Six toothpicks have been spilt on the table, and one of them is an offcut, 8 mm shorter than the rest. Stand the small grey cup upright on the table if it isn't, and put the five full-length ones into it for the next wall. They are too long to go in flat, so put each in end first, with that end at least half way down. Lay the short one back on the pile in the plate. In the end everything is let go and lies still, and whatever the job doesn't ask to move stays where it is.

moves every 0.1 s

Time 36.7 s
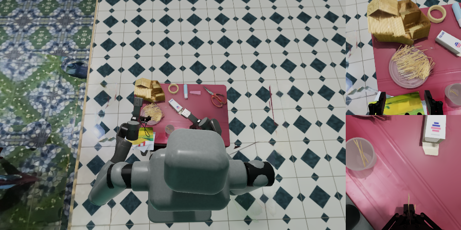C571 R530821338470592526566500575001e574752245 L456792349509583556599500484071e419741239

R463484496514500517500
R461486496514500517500e497493471
R460489496513500518500e503494478
R461492496514499517500
R460497496513499516500
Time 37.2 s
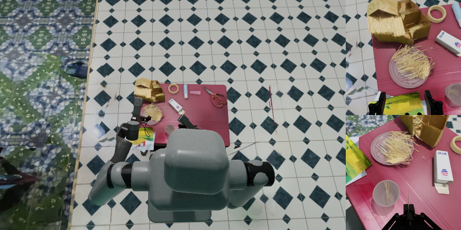C571 R509814339444567549566500575001e571749233 L456792349509583556599500484071e419741239

R460499495512499516500e504499497
R466502496510499514500e510502506
R472506496509498510500
R480508499506499506500
R485510499503499504500e505504514
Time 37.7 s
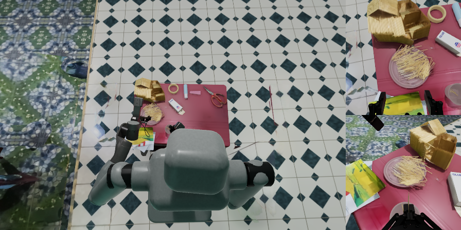C571 R495815338433546558566501576001e571750234 L456792349509583556599500484071e419741239

R492515501e510505517
R497522500
R499522500
R499519501
R498509501e506502511
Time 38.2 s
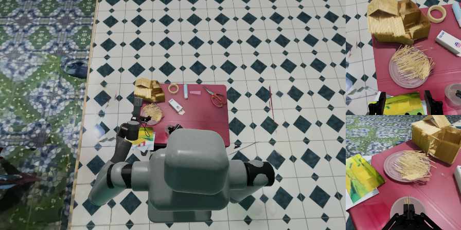C571 R494824338432545558565501576001e572751240 L456792349509583556599500484071e419741239

R498502501e507501507
hold
hold
hold
R500501500500499499514
